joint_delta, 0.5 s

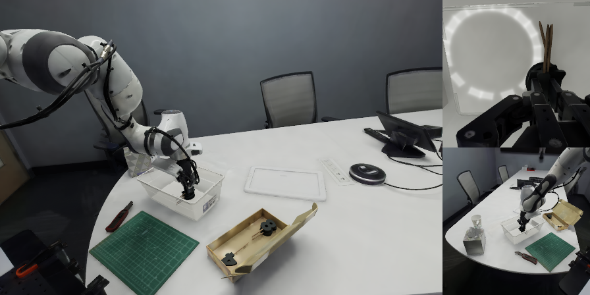R joints -1 59 5 -91 -11 151 14, 662 58 50, 0 0 -100, 7 100 0, 14. Camera 125 -531 631, 72 52 -46, 55 -83 -9

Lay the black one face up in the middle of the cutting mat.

R497453504466502487497486
